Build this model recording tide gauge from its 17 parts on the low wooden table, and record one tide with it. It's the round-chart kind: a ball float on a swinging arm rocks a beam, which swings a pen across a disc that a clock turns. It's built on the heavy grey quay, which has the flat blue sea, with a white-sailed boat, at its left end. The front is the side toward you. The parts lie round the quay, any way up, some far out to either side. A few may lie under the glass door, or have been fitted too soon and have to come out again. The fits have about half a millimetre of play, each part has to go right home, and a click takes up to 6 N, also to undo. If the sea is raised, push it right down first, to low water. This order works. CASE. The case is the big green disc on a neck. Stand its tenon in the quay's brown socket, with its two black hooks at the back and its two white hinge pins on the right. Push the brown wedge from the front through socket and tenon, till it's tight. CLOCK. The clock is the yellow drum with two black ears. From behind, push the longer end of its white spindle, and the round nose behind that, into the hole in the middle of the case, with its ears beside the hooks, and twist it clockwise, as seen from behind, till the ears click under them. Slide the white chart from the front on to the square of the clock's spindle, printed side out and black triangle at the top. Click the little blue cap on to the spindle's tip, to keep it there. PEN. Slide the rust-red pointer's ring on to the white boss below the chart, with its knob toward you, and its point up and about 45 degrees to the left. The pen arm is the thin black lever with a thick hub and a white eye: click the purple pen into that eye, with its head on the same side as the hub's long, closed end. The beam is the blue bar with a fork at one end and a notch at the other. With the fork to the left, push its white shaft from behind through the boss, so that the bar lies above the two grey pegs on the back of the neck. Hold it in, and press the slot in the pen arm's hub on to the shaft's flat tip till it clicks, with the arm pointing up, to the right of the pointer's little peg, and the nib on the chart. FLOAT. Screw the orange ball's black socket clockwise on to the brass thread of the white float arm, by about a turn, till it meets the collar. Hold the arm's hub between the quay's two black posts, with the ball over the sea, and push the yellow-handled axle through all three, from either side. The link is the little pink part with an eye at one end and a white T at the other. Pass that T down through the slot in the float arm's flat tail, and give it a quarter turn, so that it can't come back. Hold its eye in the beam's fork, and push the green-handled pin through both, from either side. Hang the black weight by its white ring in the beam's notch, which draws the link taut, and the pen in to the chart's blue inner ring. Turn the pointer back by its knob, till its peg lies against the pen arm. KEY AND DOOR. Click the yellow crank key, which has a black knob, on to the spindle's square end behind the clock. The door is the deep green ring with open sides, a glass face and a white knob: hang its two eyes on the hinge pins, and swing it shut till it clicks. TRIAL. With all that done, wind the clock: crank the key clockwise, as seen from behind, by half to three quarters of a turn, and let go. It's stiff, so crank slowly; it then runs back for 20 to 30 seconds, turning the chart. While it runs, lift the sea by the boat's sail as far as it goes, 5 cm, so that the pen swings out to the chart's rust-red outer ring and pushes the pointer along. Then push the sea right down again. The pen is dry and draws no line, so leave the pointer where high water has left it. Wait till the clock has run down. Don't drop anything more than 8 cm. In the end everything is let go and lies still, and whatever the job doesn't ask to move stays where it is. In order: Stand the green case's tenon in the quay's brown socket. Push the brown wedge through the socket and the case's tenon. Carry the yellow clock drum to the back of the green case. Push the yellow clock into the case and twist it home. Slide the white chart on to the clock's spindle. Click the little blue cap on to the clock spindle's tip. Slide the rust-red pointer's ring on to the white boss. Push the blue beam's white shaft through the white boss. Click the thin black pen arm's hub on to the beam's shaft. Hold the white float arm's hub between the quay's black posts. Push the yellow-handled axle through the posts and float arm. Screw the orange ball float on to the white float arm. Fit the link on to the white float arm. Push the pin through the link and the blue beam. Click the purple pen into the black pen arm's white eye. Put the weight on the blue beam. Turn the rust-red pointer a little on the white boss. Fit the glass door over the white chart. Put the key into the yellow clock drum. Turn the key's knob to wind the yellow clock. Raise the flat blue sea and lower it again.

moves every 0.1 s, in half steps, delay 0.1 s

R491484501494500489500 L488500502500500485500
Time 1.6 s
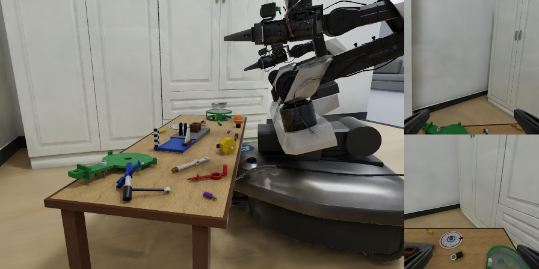C514 R555500594408532521520496598095 L518479437406510534533491594094

R484472502486500475500 L477498504497500469500
R476470501484498465493 L467502506497500460493
R473482498484496459493 L465508507496500457493
R470490499485496457492 L464514509494500457493
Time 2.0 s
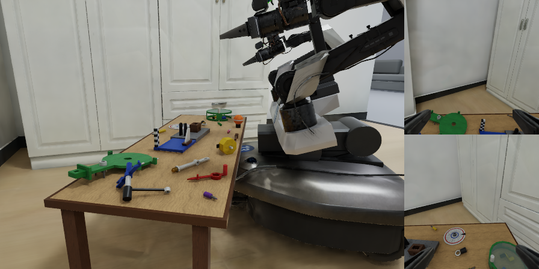C514 R552494594412545517519501598090 L515478438410527534532487594090

R468492500484498459495 L466514510494500457500
R465494497486496460494 L468518511492500456495
R461494495488496461500 L468520515491502458500
R460500497488498459495 L467520513490500460494
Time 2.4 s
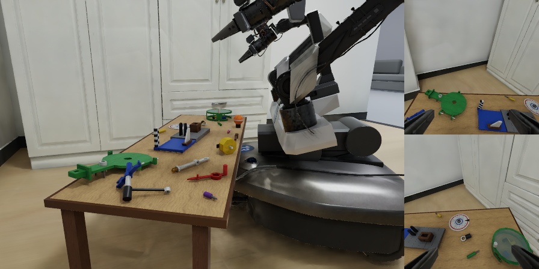C514 R547490594425565510519506598082 L510479440421551533529483594083

R462508498490498455500 L466520510490496460500
R460514497490500455494 L468524511488496459495
R457516494490500455500 L473532519487504456500
R456518491494498457494 L474536516485502457495
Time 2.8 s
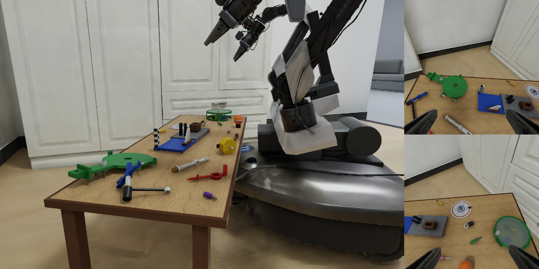C514 R540489593443582504520509598075 L504482442436572529524483596077

R456520491496498455500 L473534513484500459500
R458526487496496455494 L475534514484500459494
R458530486496496455500 L477534514482500458500
R460534486498496456494 L479538515481502460494
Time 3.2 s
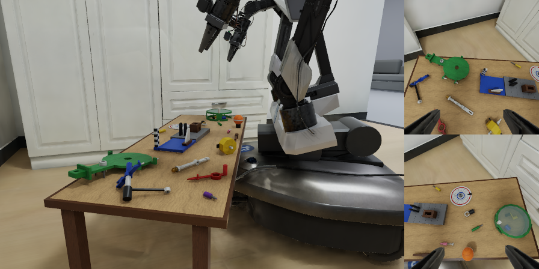C514 R533490591465594500521507597068 L501486444458588522520486597070

R461536484500496457500 L480538518483504463500
R474530490501498470500 L487528510486502475500
R478530489500498474500 L488526508487500478500
R485526490501498475500 L493522506488500480500
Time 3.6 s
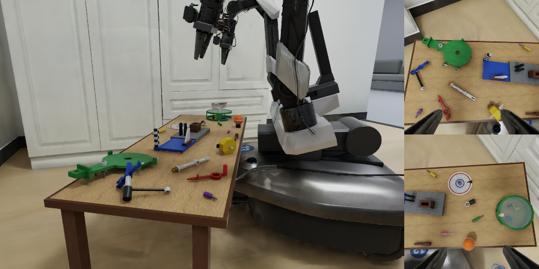C514 R527494589485599499521504598063 L498491447477596513520491598066

R482524491501498477500 L490522509488500480500
R486524492502498479500 L493520506490500483500
R493516497501500487500 L493520506491502486494
R499510497500500494500 L494520504491502486494
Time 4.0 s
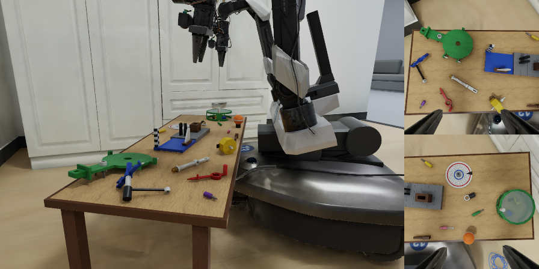C514 R524497587497600499520502598063 L497494448488599507520495598065

R504506501 L494520504490500483500
R504502501 L493520506490500483500
R504502501 L496518505491500486500
R504502501 L497512503494500493500
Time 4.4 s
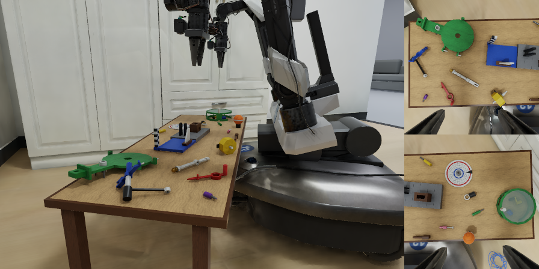C514 R524498587498600499520501598063 L496496449497600502521498598061

L498508499
L498504499
hold
hold
L477522493494488510500
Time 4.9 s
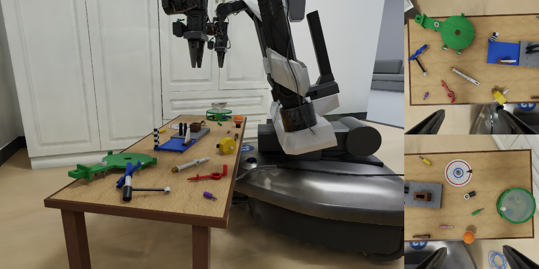C514 R524498587498600499521501598063 L496497450500600501521500598061

L456542487490478520500
L468536489492484514500
L468538487492484514500
L454546486489478522500
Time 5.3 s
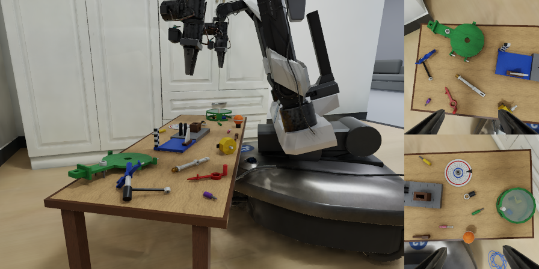C514 R524498587498600499521501598063 L490503448489599495510506599061

L448554484489474523500
L450558484489474523500
L451558483489474523500
L451560483487474521500
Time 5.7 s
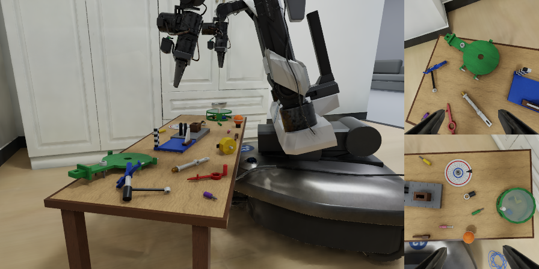C514 R524498587498600499521501598063 L479512446473595485491513599061

L451560483487474521500
L451562483487474523500
L451562483487474523500
L451564483487474521500
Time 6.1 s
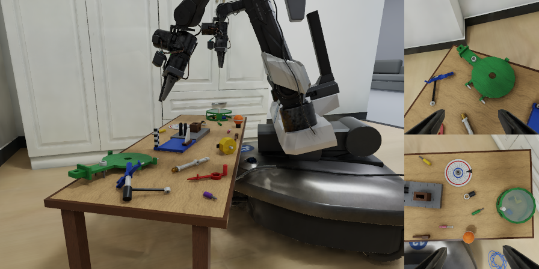C514 R524498587498600499521501598063 L469522443461587471470517594061

L451564483487474521500
L454566481487474521500
L453566483487474521500
L451566483487474521500
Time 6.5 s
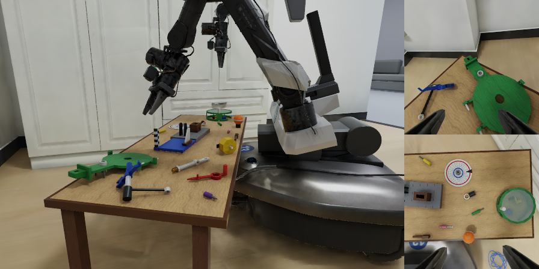C514 R524498587498600499521501598063 L459532440453577457450517585061

L448566484487474523500
L449566482487474521500
L452568481487476521500
L452568481487474521500
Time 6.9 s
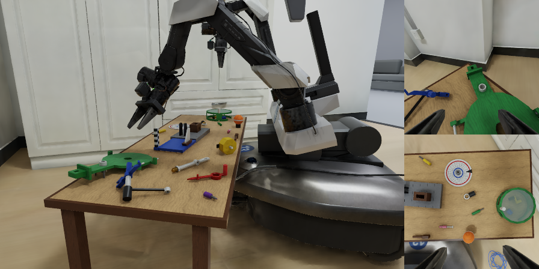C514 R524498587498600499521501598063 L448542437449564442433512573061

L473550487491484512500
L477548487491486507500
L474540483491484512500
L469542486491484512500
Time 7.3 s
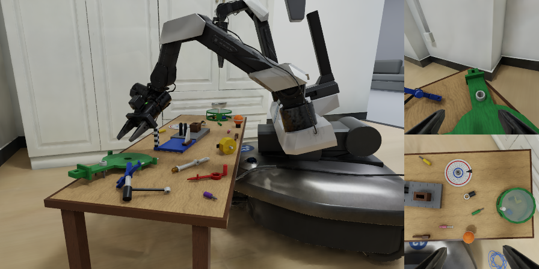C514 R524498587498600499521501598063 L441549436450554433423507563061

L488534487494490504500
L491530490495492502500
L487522488495492507500
L482520491497492507500
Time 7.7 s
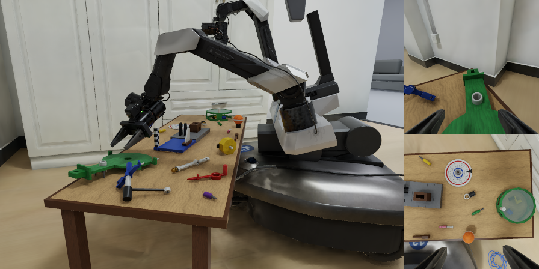C514 R524498587498600499521501598063 L437554434452549427418505557061

L489522489496492505500
L491518490496492505500
L491516490497494503500
L491516490497494503500
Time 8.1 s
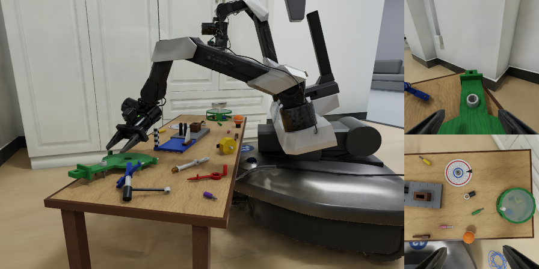C514 R524498587498600499521501598063 L435557434453546424415502553061

L491516490496494505500
L495512491
L500510494
L500504494
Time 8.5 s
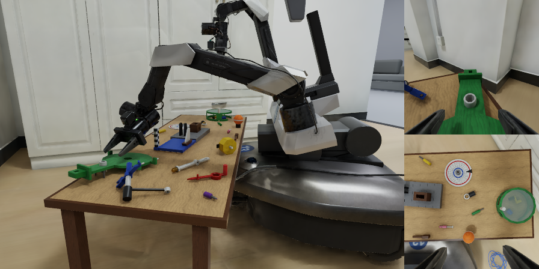C514 R524498587498600499521501598063 L433559433454543423414501551061

L500500494
L500500494
L500500494
L500500496
hold
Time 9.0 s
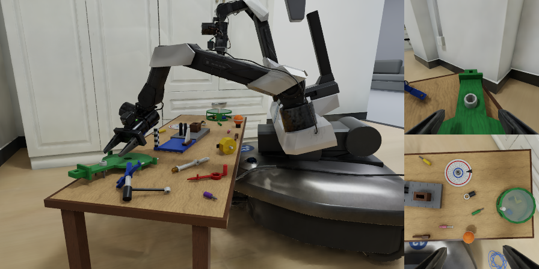C514 R524498587498600499521501598063 L433559433454543422414501551061

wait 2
L491514484
L485526473503500499500
L485530466
L493522475
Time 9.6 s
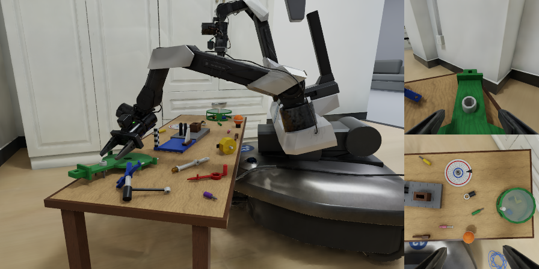C514 R524498587498600499521501598063 L431561430454544422414500551061

L494518483
L493514486
L493514484
L493512484
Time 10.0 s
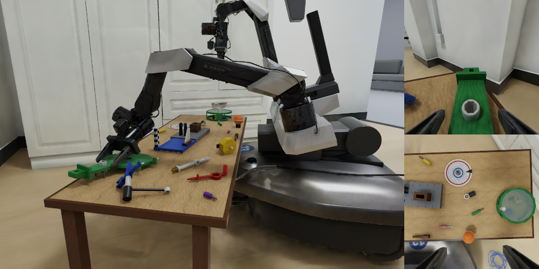C514 R524498587498600499521501598063 L430564426455544422414500550061

L496510490
L495508491
L493508491
L491508490
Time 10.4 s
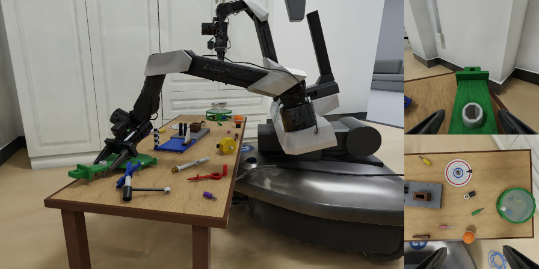C514 R524498587498600499521501598063 L429566424455544422414501550061

L492504493502500501460
L496502499502500501460
L497500501502500501460
L497500501500502500460
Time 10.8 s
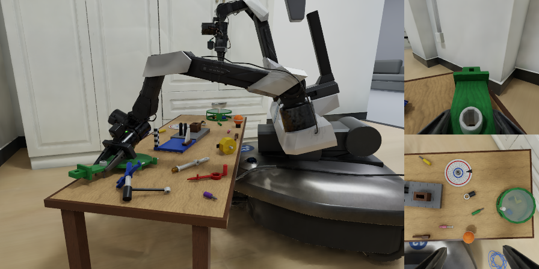C514 R524498587498600499521501598063 L428566422455544422414501550044

L497500501500502500460
L499500502501500503460
hold
hold
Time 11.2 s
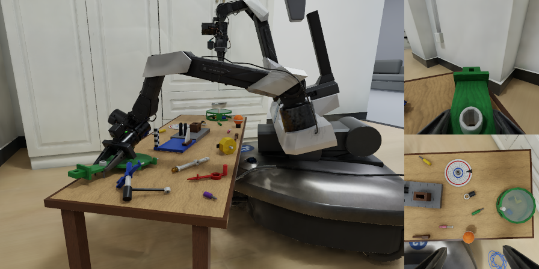C514 R524498587498600499521501598063 L428566422455544422414501551044

hold
hold
R493524486486494503492 L506472507499504497490
R485548473473490504492 L513442512499506493490
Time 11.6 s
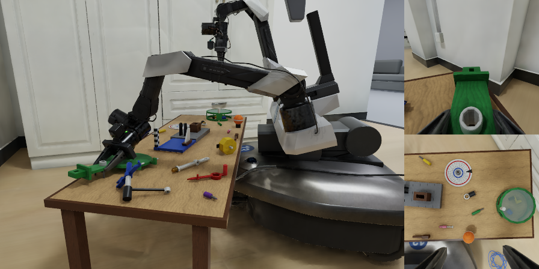C514 R523498586498600497519503598062 L428566422455544422414500551044

R491542486482496501495 L509444510498504495490
R492542488482498501494 L506432522498510495490
R486550477473492504495 L519430527495516485490
R491542486480496503500 L516444524496514488490
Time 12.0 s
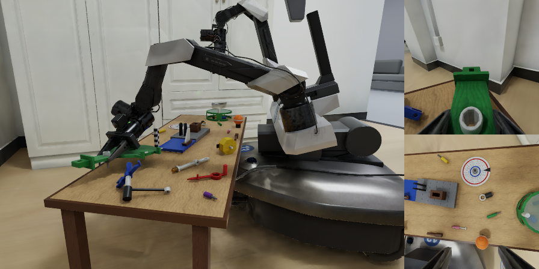C514 R521506581495598480512520597052 L432559424455546424417508555044

R489548485480496501494 L509444532494518487490
R483556472471492503494 L514448540491524479490
R482568469466490504492 L519450550491528475490
R485574473467490502494 L515450553491528475490
